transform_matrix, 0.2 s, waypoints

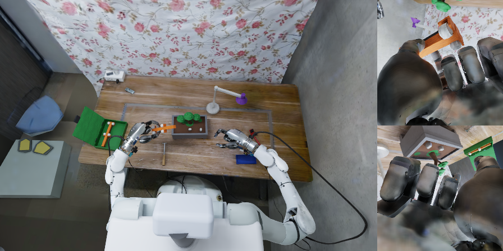R 423 -154 222, -11 92 -38, -97 -18 -17, 35, tips 30 -137 246, 29 -183 246, 29 -143 144, 51 -139 138, 63 -149 117. L 448 163 296, 27 -86 -44, 95 17 26, 14, tips -39 157 226, -39 181 226, -14 157 133, 6 159 130, 24 168 117. Camera -83 -30 1392, 45 3 -89, 4 -100 -1
right matrix: 0.229 -0.968 -0.107 0.423 -0.345 -0.184 0.921 -0.154 -0.910 -0.174 -0.375 0.222; gripper: 0.035; thumb: 0.030 -0.137 0.246; index: 0.029 -0.183 0.246; middle: 0.029 -0.143 0.144; ring: 0.051 -0.139 0.138; little: 0.063 -0.149 0.117
left matrix: 0.147 0.952 0.270 0.448 0.488 0.168 -0.856 0.163 -0.860 0.258 -0.440 0.296; gripper: 0.014; thumb: -0.039 0.157 0.226; index: -0.039 0.181 0.226; middle: -0.014 0.157 0.133; ring: 0.006 0.159 0.130; little: 0.024 0.168 0.117

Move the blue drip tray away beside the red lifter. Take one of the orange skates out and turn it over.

right matrix: 0.267 -0.952 -0.150 0.434 -0.186 -0.204 0.961 -0.116 -0.946 -0.229 -0.232 0.252; gripper: 0.034; thumb: 0.030 -0.136 0.246
left matrix: 0.146 0.952 0.270 0.448 0.488 0.168 -0.856 0.163 -0.860 0.257 -0.440 0.296; gripper: 0.000; thumb: -0.039 0.156 0.226
